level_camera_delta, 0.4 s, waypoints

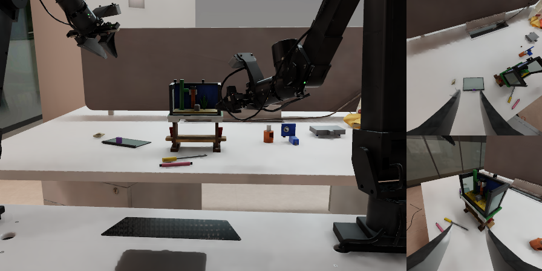R 58 131 862, -74 34 59, 64 6 77, 59. L -255 12 1007, 38 74 55, 86 -7 -50, 35. Camera 264, 0 23 97, 100 0 0

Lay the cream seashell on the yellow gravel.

R500500500500500500501 L421579532525533485501
